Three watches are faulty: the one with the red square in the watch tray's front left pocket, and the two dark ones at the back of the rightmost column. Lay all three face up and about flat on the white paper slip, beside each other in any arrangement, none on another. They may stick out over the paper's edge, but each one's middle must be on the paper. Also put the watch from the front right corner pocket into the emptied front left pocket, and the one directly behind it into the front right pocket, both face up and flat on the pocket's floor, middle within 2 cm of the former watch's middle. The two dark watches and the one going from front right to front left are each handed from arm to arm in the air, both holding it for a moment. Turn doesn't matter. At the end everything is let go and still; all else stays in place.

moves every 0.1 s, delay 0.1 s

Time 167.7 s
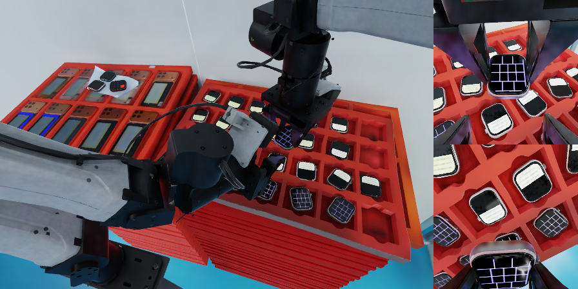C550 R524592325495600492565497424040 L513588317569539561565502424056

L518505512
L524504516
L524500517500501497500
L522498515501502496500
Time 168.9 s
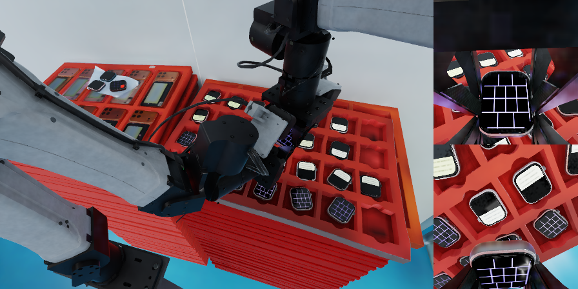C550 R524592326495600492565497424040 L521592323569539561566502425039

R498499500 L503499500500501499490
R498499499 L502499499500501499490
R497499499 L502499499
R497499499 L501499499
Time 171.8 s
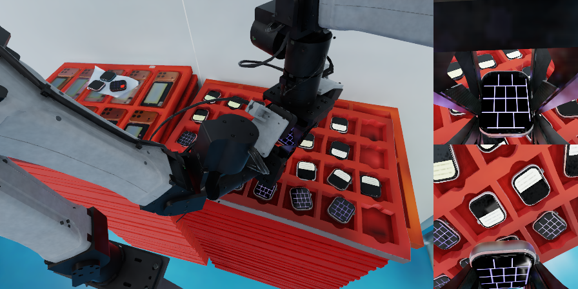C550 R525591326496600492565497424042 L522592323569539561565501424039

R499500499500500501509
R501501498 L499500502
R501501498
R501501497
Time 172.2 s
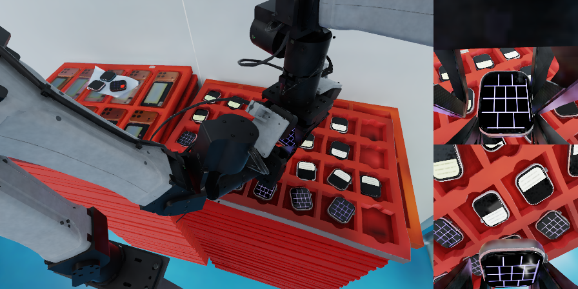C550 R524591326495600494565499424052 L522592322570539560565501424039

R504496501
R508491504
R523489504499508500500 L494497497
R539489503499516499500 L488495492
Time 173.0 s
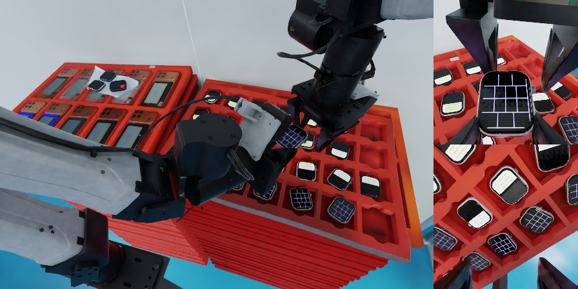C550 R537590319485599493545500410049 L518583316575535556561496421039

R586535488501558492493 L392538521474470528490
R581534490503558492500 L389550516469472532490
R567537494503547492500 L390548510467474532490
R556541497503536492500 L394541503466476529490
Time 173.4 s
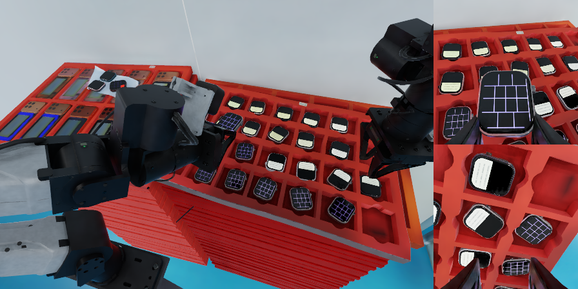C550 R564601308484599497485495401039 L485583328546557568585493448039

R538538504502522492500 L413545494469482525490
R526533506501513492500 L431550487473489520490
R520521508501508492500 L460548481480497514490
R520518504499506491500 L478544481486501510490
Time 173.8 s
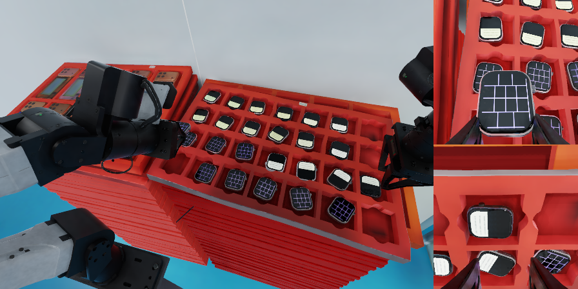C550 R569607310483599505470499405039 L463591332523576561595497469039

R520517498496505491500 L488534482491502507490
R521517495495505491500 L491522486494502506490
R521516494494505491500 L493512491496501504490
R521516493494504491500 L493509492497500504490
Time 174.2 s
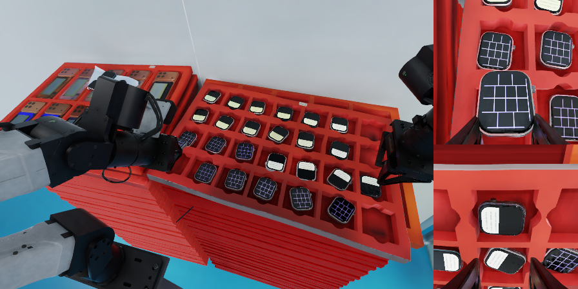C550 R569608311484599506469501405039 L462598329521580556594498466039

R518514493494503492500 L492510492497500504490
R514509495496503493500 L492510491496500505490
R510504497498502495500 L492510491496499504490
R505501497499501497500 L493508492497500504490
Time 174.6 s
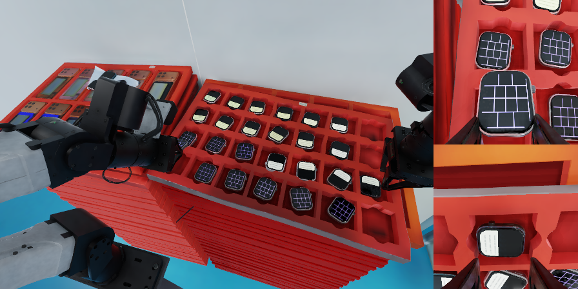C550 R573612310490599503467500406039 L462599328521581555594499466039

R502500497 L494506494498499503490
R501500498 L495504497
L497501499
hold
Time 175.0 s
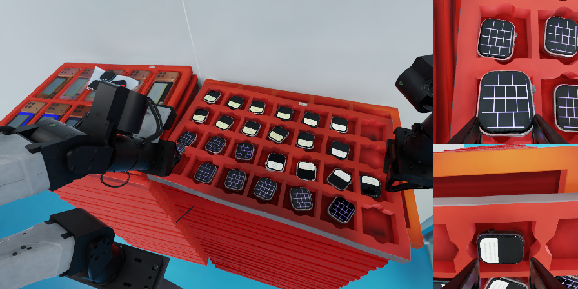C550 R573612309492600502466499406039 L460600327519582553594500466039

hold
hold
hold
hold
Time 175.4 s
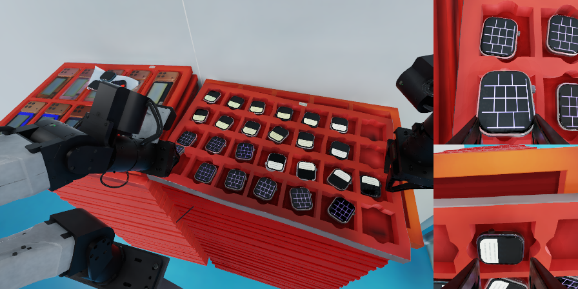C550 R573612309492600502466499406039 L460600327518582554594501467039

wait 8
R499504500 L500506500
R499509500 L499512499
R500517501 L499517499
R500522502 L500517501
R500524503500500501505 L502513504
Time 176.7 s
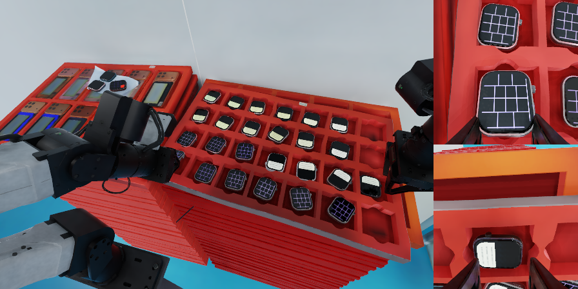C550 R573615308492600501466498406039 L459605325518583553594501467039

R500522504500500501505 L503511505
R500514505 L503506505
R499508505 L503501505
R499504503 L503498505
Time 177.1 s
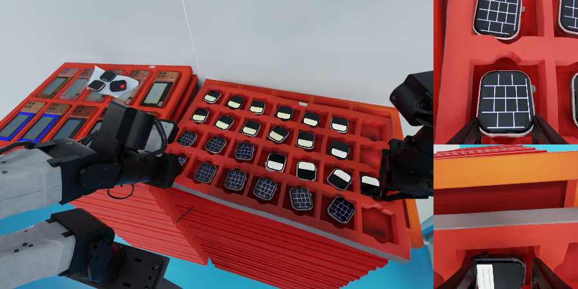C550 R574620308491600501466498406044 L459609325518583553594501467039

R499503502 L502499504
R500504501 L501500502
R500504501
R500503500
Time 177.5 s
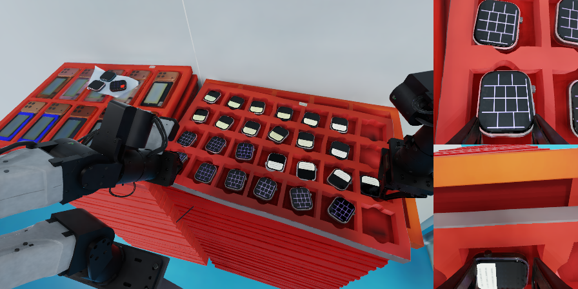C550 R574620309491600501466498406044 L460608326519582555594500467039

R500503500
hold
hold
hold
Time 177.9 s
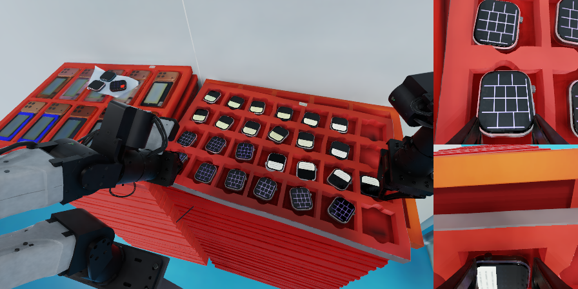C550 R574620309491600501466498406044 L460608326519582555594500467039

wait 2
R501500499500499499500 L500502499
R502500499 L500503499
R502500499500499499506 L500504498
R502499500500500499506 L500504499
R502501500
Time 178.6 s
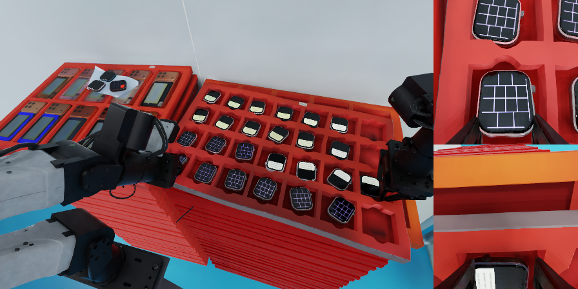C550 R574621309491600501467498406048 L459609326519582554594501467039

R501502500
R501504500
R501505501
R501504501
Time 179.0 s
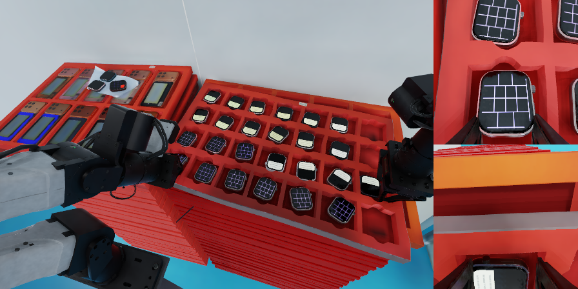C550 R574622309491600501467498406049 L459609326519582555594500467039

R501502500
hold
hold
R501501500500500499490
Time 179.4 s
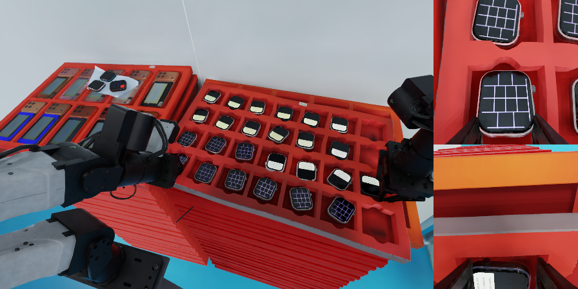C550 R574622309491600501467498406049 L459609326519582555594500467039

R501501500500500499490
R501501498500500500494
R501501499
hold
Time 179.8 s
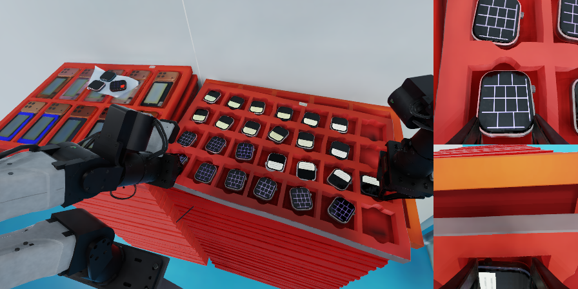C550 R574622309491600502467499406041 L459609326519582555594500467039

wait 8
R500495500 L500500499499500500514
R499488500 L500500499499500500508
R499481500 L500492500499500501505
R499473500 L499484500
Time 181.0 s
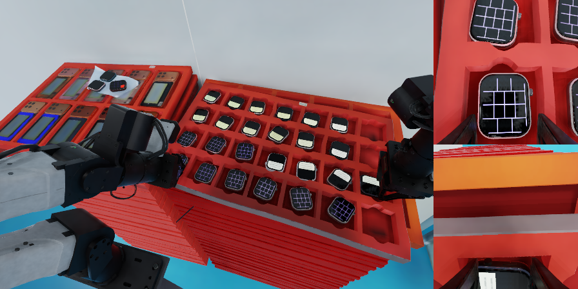C550 R574622309491600501467498406040 L460609326520581555594500466047

R500468501 L499473500
R499463506 L499465501
R500469508504496500500 L500462502
R500476506504492500500 L499465501
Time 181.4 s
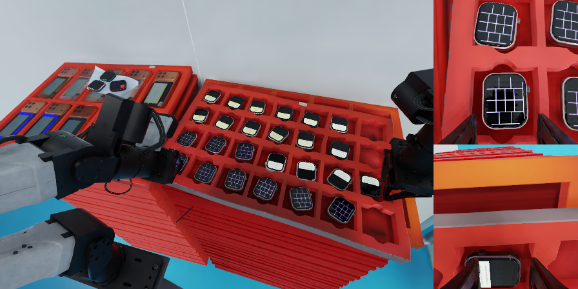C550 R574616308492600499467496406040 L460602326519582553594500466047

R502483503504481499500 L496460494
R503484503505471499500 L495451490
R505484503506459499500 L494448487
R508484502507451498500 L492455484
